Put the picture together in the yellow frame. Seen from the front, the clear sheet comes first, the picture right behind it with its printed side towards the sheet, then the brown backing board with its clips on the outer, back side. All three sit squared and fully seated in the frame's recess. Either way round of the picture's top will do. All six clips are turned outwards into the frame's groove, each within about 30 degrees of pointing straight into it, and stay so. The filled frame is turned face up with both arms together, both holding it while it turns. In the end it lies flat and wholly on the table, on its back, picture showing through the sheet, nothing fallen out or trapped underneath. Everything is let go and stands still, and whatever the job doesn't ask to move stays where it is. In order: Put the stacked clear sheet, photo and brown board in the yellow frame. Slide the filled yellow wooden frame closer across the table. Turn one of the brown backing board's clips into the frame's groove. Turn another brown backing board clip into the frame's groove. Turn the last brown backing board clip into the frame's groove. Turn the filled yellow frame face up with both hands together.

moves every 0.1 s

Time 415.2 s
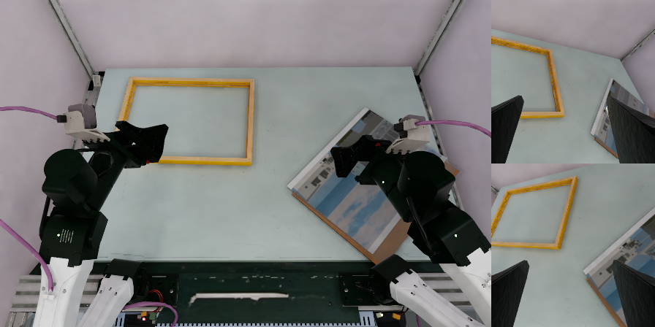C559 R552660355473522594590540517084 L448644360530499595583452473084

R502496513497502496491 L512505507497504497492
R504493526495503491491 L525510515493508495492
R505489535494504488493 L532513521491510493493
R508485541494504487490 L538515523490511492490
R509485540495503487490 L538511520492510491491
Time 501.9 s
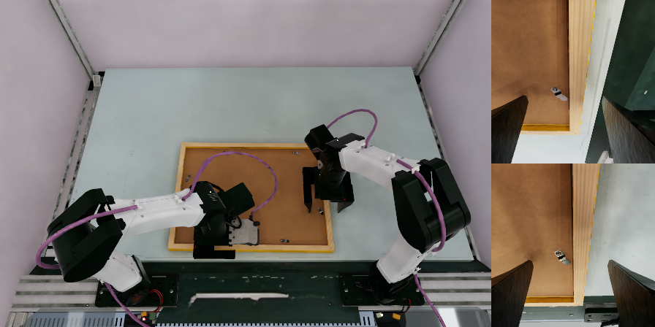C559 R550732350501600503600499497075 L470731327502600501498501400075

R501522494497499499500 L494522497
R502522492497499498500 L493521497498501502500
R502519492497499498500 L493518496498501502500
R502519492497499498500 L493518496498501502500
R502517492497499499500 L493516496498501502500
R502514492497499499500 L493513496498501502500
R502512492497499499500 L493511496498501502500
R502510492497499498500 L493509496498501502500
R502510492497499498500 L493509496498501502500
R502510492497499498500 L493509496498501502500
R502510492497499499500 L493509496498501502500
R502510492497499499500 L493509496498501502500
R502510492497499499500 L493509496498501502500
R502510492497499499500 L493509496498501502500
R502510492497499498500 L493509496498501502500
R502510492497499498500 L493509496498501502500
R502510492497499498500 L493509496498501502500
R502510492497499499500 L493509496498501502500
R502510492497499499500 L493509496498501502500
R502510492497499499500 L493509496498501502500
R502510492497499499500 L493509496498501502500
R502510491497499498500 L492509496498501502500
R502510490497499498500 L491509496498501502500
R502510489497499498500 L490509496498501502500
R502510488497499499500 L489509496498501502500
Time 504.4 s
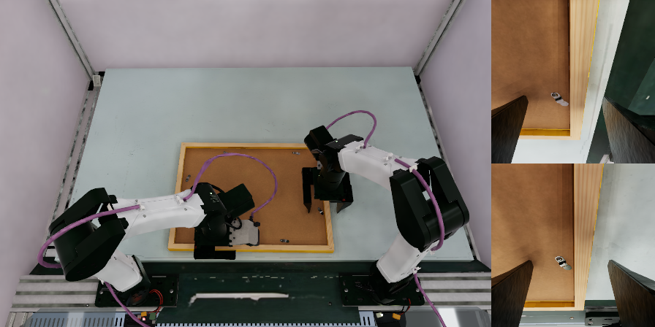C559 R550733350501600503600499497075 L470732327503600501498501400075

R503510488497499499473 L489509494498501503473
R505510488496499499473 L489509493497501503473
R510509488496499497460 L490508488496500503460
R518508489496500495466 L491507482494500502466
R517508488496500495460 L491507483495500502460
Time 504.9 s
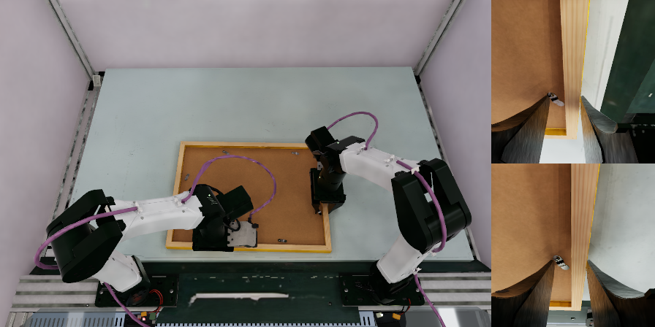C559 R549733349498600504600502497031 L469732326501600503497503400031

R513509490496499496475 L494508488496500501476
R513508490496499496477 L494508489496500501476
R512508490496499496477 L494508489496499501476
R511508489496499496477 L493508489496499502490
R511508489496499496490 L493508489496499502490
R511508489496499496490 L493508489496500502490
R511508489496499496490 L493508489496500502490
R511508489496499496490 L494508489495499502490
R511508490496499496490 L494508489496499502490
R511508489496499496490 L493508489496499502490
R511508489496499496490 L494508489496500502490
R511508490496499496490 L493508489495500502490
R511508489496499496490 L493508489495500502490
R511508490496499496490 L493508489496500502490
R511508490496499496490 L494508489496500502490
R511508489496499496490 L494508489495500502490
R511508489496499496490 L493508489496499502490
R508505492496499496515 L496505493496500502514
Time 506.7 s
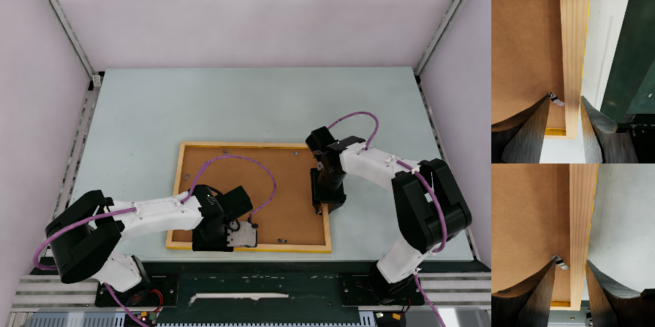C559 R549733349498600504600502498030 L469732326502600503498503400031

R505502495496499496515 L498502496496500502514
R506497493496499496526 L495498495496500502524
R507493493497500497514 L493493494496501501513
R508488492498500497520 L492489494497501501520
R508484493499500498512 L491485494497502500512
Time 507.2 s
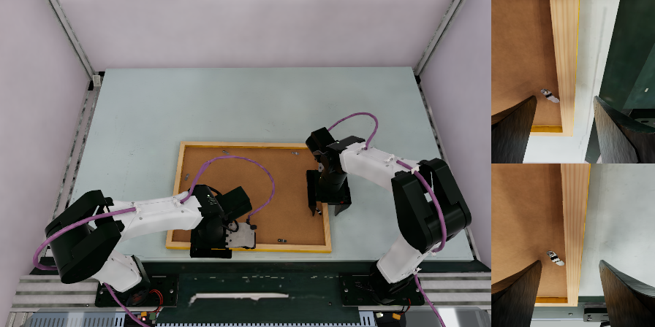C559 R551732347500600500600500498061 L467732325500600500497500400061

R506484495500500498509 L494486496498502499509
R505486499 L497489497
R504490501 L500493498
R503492503 L501495499
R502492504 L502495499
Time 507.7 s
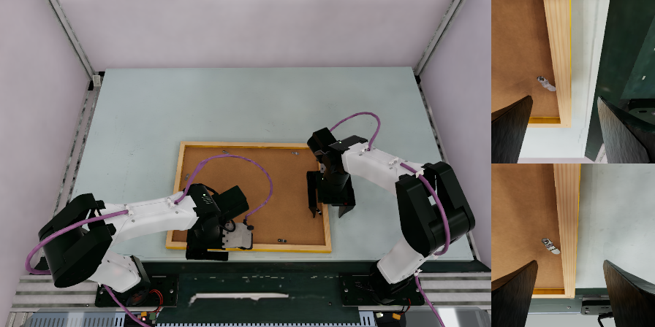C559 R551730345501600499600499498066 L465730324499600500496500400066

R502492504 L502495499
R502492505 L502495499
R502492504 L502495499
R502492505 L502495499
R502492505 L502495499
R502492505 L502495500
R502492505 L503495500
R502492505 L503496501
R502493505 L503497501
